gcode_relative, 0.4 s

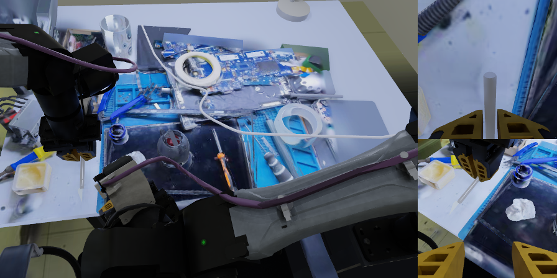R 118 53 104, 74 40 -54, 50 -87 2, 34. L 247 144 40, -9 3 -100, 2 -100 -3, 7. Camera -77 -12 572, 52 -16 -84, -17 -98 9

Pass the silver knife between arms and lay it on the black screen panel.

T1 G91 G1 X0.0 Y0.0 Z0.0 A0.0 B0.0 C0.0 S33.7
T2 G91 G1 X-13.0 Y-15.1 Z6.6 A0.2 B-0.3 C10.9 S2.0
